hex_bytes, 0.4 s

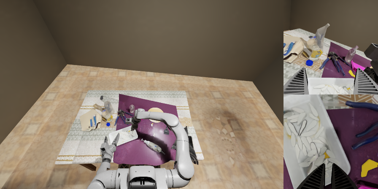R -70 1246 539, -22 98 0, 2 0 100, 17. L -239 1106 414, -2 36 93, 94 -32 14, 119. Camera 1289, 2 77 64, 100 -3 0

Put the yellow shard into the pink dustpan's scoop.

783A9B7C67828899C8C3F800800800800800800031
